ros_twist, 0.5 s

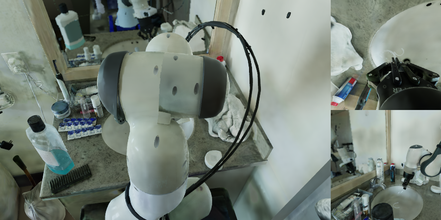R 465 -105 38, 23 -18 -96, -1 98 -19, 7. Camera -218 20 867, 67 -10 -74, -15 -99 0

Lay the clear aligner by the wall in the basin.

twist: {linear: {x: -0.003, y: 0.053, z: -0.106}, angular: {x: -0.01, y: 0.06, z: 0.29}}
gripper: {position: 0.000}
